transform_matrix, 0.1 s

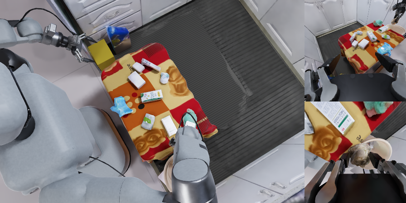R 378 -285 599, -9 -13 -99, 68 -73 3, 55. L 252 330 728, 65 -43 -62, -55 -83 0, 100. Camera 269 -211 1700, 10 18 -98, 87 -50 0
right matrix: 0.724 0.684 -0.088 0.378 0.672 -0.729 -0.130 -0.285 -0.153 0.034 -0.988 0.599; gripper: 0.055
left matrix: 0.518 -0.551 0.654 0.252 -0.341 -0.834 -0.433 0.330 0.784 0.001 -0.621 0.728; gripper: 0.100

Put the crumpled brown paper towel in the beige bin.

right matrix: 0.803 0.586 -0.110 0.391 0.569 -0.808 -0.153 -0.323 -0.178 0.060 -0.982 0.598; gripper: 0.044
left matrix: 0.518 -0.552 0.654 0.252 -0.341 -0.834 -0.433 0.330 0.785 0.001 -0.620 0.728
